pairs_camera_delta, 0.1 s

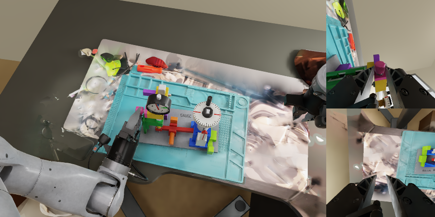R 367 28 691, 1 46 89, -99 -14 8, 22. L -62 11 736, 38 -89 27, -1 -30 -96, 23. Camera 790, 0 -48 -88

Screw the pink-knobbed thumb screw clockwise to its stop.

R: position x=+0 y=+0 z=+0 grip=+1 | L: position x=-1 y=-1 z=+0 rotation rx=+0.0 ry=+0.6 rz=-0.6 grip=-23
